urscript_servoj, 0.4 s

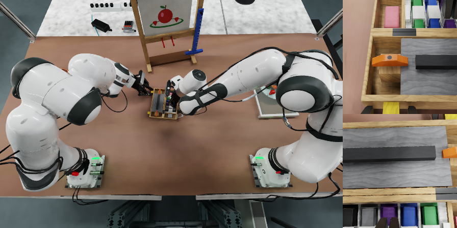R joints 35 35 21 -118 13 173 -46, 367 37 36, 4 41 -91, 100 -10 0, 5. L joints 113 -37 -140 -125 -93 125 138, 458 172 24, -6 -64 -77, -100 10 0, 37. Camera -58 18 928, 36 1 -93, 0 -100 -1
servoj([0.6069, 0.6194, 0.3638, -2.0680, 0.2269, 3.0158, -0.8068]) # right
rq_move(239) # right
servoj([1.9766, -0.6457, -2.4389, -2.1782, -1.6308, 2.1804, 2.4068]) # left
rq_move(150) # left

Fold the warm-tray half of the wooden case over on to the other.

servoj([0.6050, 0.6242, 0.3634, -2.0731, 0.2265, 3.0175, -0.8092]) # right
rq_move(238) # right
servoj([1.9782, -0.6387, -2.4387, -2.1857, -1.6369, 2.1760, 2.4183]) # left
rq_move(255) # left
